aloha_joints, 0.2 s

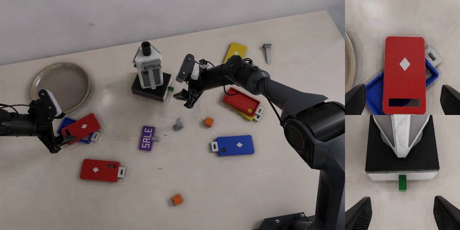R joints 3 130 -88 52 36 -86, 491 -97 53, 33 55 -76, 86 -52 0, 64. L joints 9 124 -81 -38 56 103, 428 268 69, 17 -47 -86, -94 -33 0, 80. Camera 116 11 764, 37 -8 -92, -21 -98 0
[0.158, 2.157, -1.407, -0.664, 0.971, 1.803, 0.80, 0.060, 2.268, -1.537, 0.916, 0.637, -1.507, 0.64]

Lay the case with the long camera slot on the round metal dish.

[0.155, 2.160, -1.407, -0.664, 0.970, 1.801, 0.80, 0.060, 2.268, -1.537, 0.916, 0.637, -1.507, 0.65]
